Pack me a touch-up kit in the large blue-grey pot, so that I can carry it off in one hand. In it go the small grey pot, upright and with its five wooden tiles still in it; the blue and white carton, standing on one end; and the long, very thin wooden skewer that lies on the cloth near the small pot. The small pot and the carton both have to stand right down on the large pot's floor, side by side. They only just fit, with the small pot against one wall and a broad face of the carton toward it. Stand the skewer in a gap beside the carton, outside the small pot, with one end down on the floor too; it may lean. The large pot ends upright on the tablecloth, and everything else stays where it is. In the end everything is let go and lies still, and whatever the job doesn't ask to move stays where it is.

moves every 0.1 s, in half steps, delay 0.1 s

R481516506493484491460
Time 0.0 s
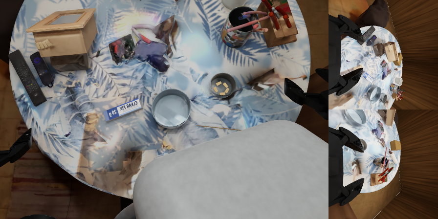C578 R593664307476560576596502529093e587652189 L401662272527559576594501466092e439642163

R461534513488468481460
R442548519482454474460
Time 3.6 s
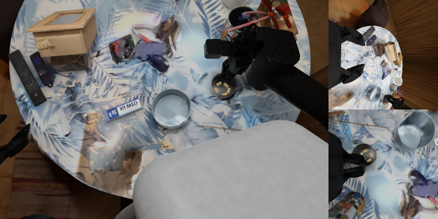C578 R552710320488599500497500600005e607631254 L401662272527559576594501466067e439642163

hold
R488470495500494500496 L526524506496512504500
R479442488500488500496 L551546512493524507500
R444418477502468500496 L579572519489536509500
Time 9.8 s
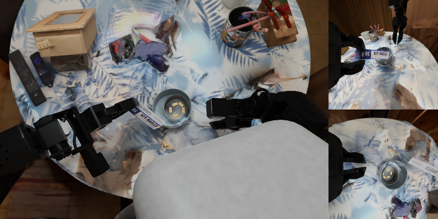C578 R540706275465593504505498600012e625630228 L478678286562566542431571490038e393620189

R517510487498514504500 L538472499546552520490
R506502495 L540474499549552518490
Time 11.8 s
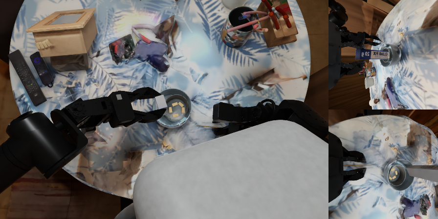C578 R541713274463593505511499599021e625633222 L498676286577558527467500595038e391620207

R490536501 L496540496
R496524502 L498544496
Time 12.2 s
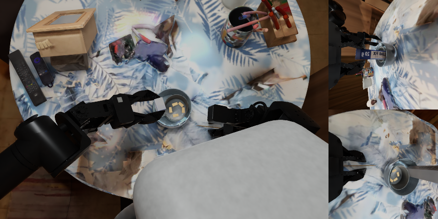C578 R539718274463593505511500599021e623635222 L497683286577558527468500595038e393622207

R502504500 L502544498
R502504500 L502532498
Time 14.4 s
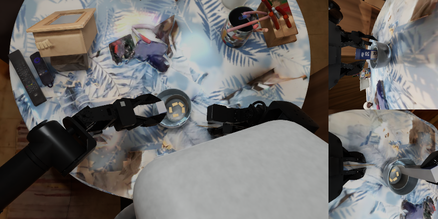C578 R539718274463593505511499599009e622635222 L498691286579555527467501595046e396627205

R501500494 L500498502502500500508
R501500494
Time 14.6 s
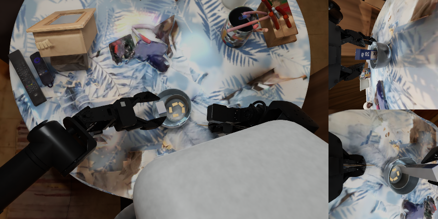C578 R539718275463593505511499599001e622635222 L498691286579555527467501595058e396627205

R501500494
R501500494
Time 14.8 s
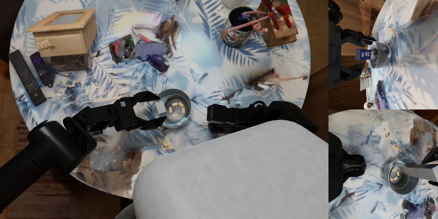C578 R539718274464593505511499599001e623635222 L498691286579555527467501595059e396627205

R501500494
R501500494
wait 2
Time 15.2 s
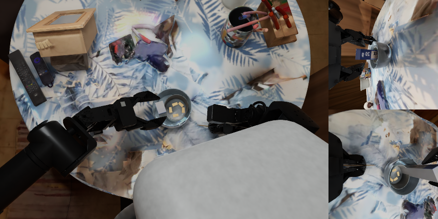C578 R539718274464593505511499599001e623635222 L498691286579555527467500595059e396627205

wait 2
R490468503499500506500 L498470500
R481434508499502510500 L498440500
R461392531502504522500 L452426500511510511500
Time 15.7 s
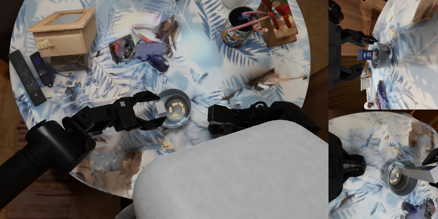C578 R538715273462592503511501599001e623634222 L498688285579555527467501594059e394624205

R446372540503504530500 L406430498520518520500
R437368551505506537500 L370456499526522528500
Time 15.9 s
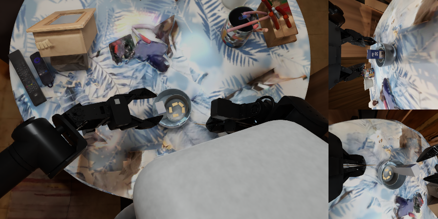C578 R533701276452587503513503599001e624634222 L490678285577558526473492596059e388612206

R427374552503506540500 L360476492528524530500
R421380556502508546500 L380494492522520528500
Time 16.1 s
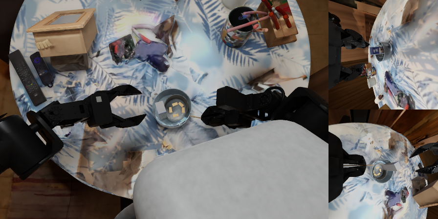C578 R527691279443582504513505599001e622635222 L481675285575560526480483596059e383599207

R417382559502508548500 L406502492512516523500
R415394561502510552500 L452504494505508510500
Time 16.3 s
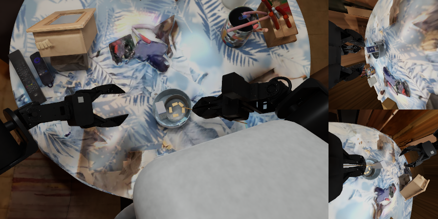C578 R516677284427568505515508599001e617640221 L468673284571565526490473596059e381581212

R408398564501510554500e417556489 L478506498
R406414562499510556500 L496502500
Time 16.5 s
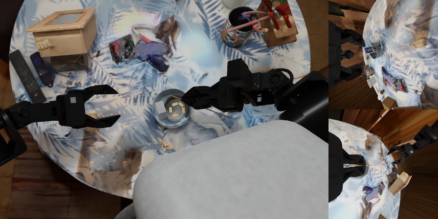C578 R507667290415553508516511598001e609645220 L466674284570566525492472596059e381577213

R404420562499510558500
R409440561497510556500
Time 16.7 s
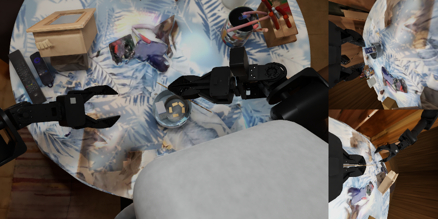C578 R496658296406534510515514598001e599650219 L466674284570566525492472596059e381577213

R409452561497510554500
R426472548498508544500
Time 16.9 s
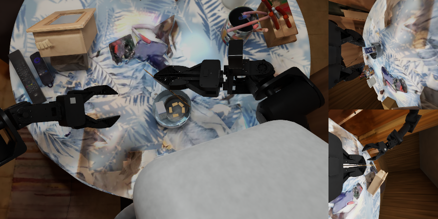C578 R489654300403520512515517597001e592653219 L466674284570567525492472596059e381577213

R438480539499506536500
R468490523498504518500e485500517
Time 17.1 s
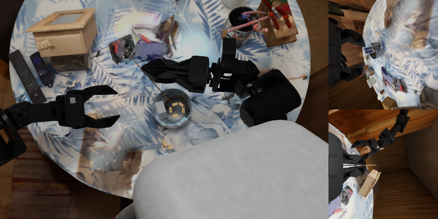C578 R482651304401505514515519597001e584655218 L466674284570567525492472596059e381577213

R489496509e511496515
R503498506
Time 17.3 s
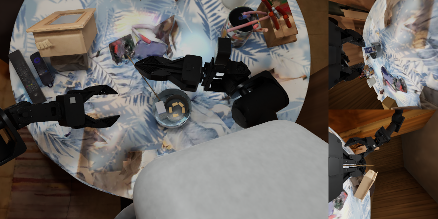C578 R479651306401500515515521597001e582655219 L466674284570567525492472596059e381577213

R500496504
R502496504
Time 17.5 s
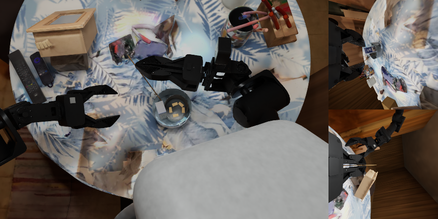C578 R479650306401500515515521597001e583655220 L466674284570567525492472596059e381577213

R501496506
R501496506
R502498504
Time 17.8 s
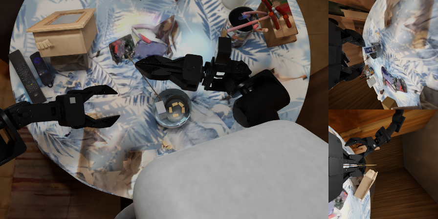C578 R479650306401500515515521597001e583655220 L466674284570567525492472596059e381577213

hold
hold
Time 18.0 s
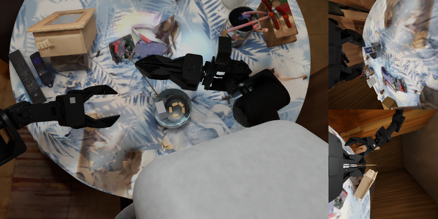C578 R479650306401500515515521597001e583655220 L466674284570567525492472596059e381577213

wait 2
R502524500
R504546500502498502500
R505574490e518496500
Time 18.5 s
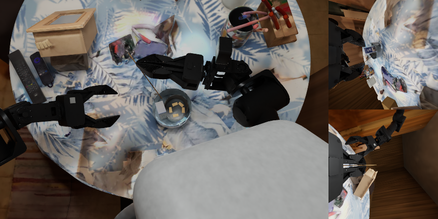C578 R480653307401499515515519597001e584655220 L466674284570567525492472596059e381577213

R505586486e520496500
R507578485
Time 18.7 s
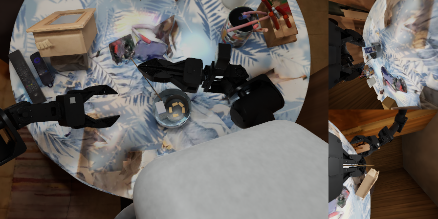C578 R481659306401498515515519597001e584655220 L466674284570567525492472596059e381577213

R505558484
R505538486
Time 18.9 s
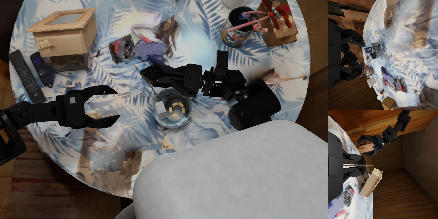C578 R482667305401499515515519597001e585655220 L466674284570567525492472596059e381577213

R503528486e520496504
R501512490e520494506
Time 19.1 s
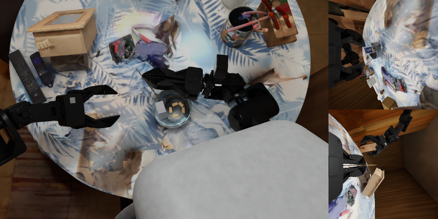C578 R482669304401499515515520597001e586655219 L466674284570567525492472596059e381577213

R501508494
hold
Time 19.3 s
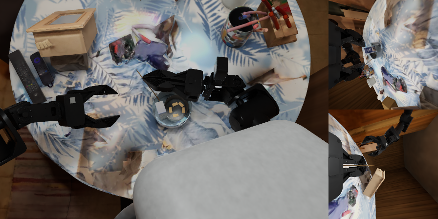C578 R482671304401499515515520597001e587654220 L466674284570567525492472596059e381577213

hold
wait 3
R500500500498500500540
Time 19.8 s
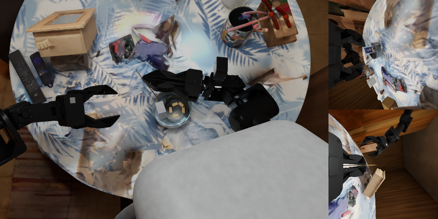C578 R482670303401499515514520597001e587654220 L466674284570567525492472596059e381577213

R500500500498500500540
R500498500500500500540
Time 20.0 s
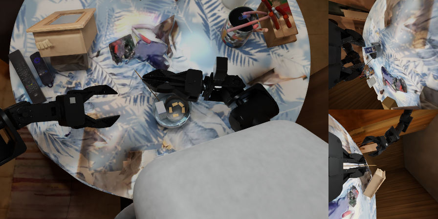C578 R482671303401499515514521597017e588654220 L466674284570567525492472596059e381577213

R500498500502500500540
R500498500500500500532
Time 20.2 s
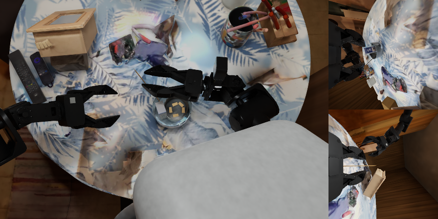C578 R482670303401499515514520597049e588654220 L466674284570567525492472596059e381577213

R498502500500500498522
R500500500500500500509
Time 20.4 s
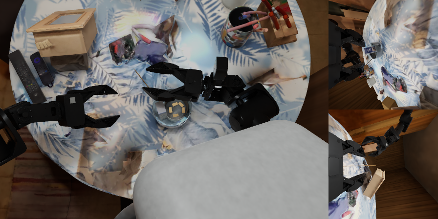C578 R482671303401499515514520597068e588654220 L466674284570567525492472596059e381577213

hold
hold
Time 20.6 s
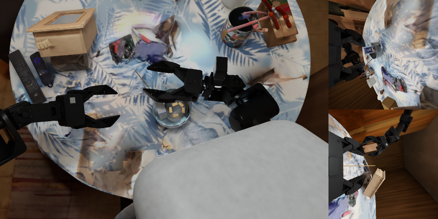C578 R482670303401499515514520597070e588654220 L466674284570567525492472596059e381577213

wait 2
R533502495
R565500491
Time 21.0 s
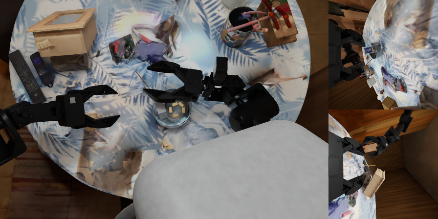C578 R484670303401499514514521597070e589654219 L466674284570567525492472596059e381577213

R605504489
R624502482
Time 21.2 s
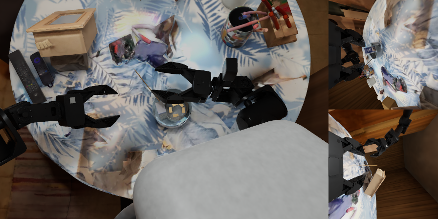C578 R494670302401498514513520597070e595652217 L466674284570567525492472596059e381577213

R606506485
R577502488
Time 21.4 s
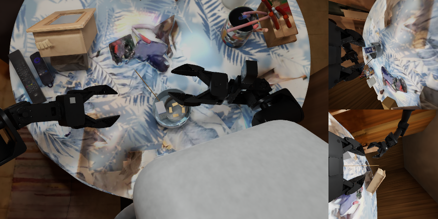C578 R505671300401499515514520597070e600650214 L466674284570567525492472596059e381577213

R537500493
R512500499
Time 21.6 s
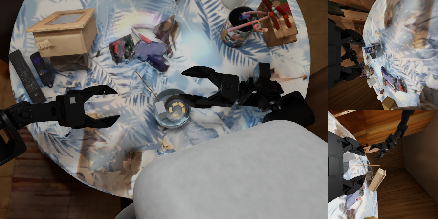C578 R510671300401499515514520597070e603649212 L466674284570567525492472596059e381577213

hold
hold
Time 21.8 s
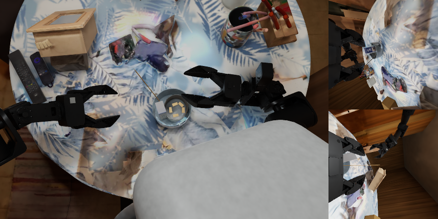C578 R510671300401499515514520597070e603649212 L466674284570567525492472596059e381577213

hold
hold
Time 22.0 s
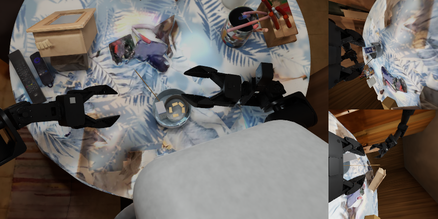C578 R510671300401499515514520597070e603649212 L466674284570567525492472596059e381577213

hold
hold
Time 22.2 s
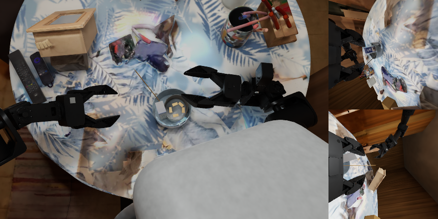C578 R510671299401499515514520597070e603649212 L466674284570567525492472596059e381577213

hold
hold
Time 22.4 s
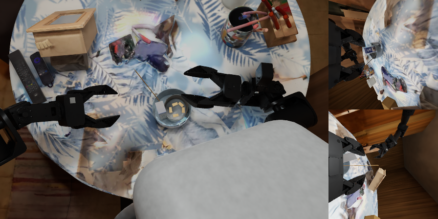C578 R510671299401499515514520597070e603649212 L466674284570567525492472596059e381577213

hold
hold
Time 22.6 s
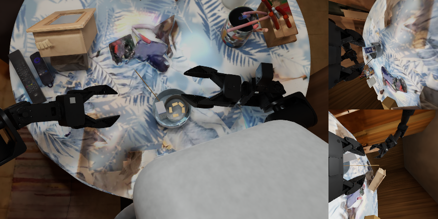C578 R510671299401499515514520597070e603649212 L466674284570567525492472596059e381577213

hold
hold
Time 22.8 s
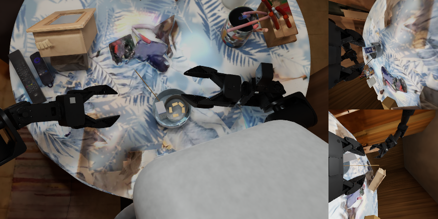C578 R510671299401499515514520597070e603649212 L466674284570567525492472596059e381577213

done
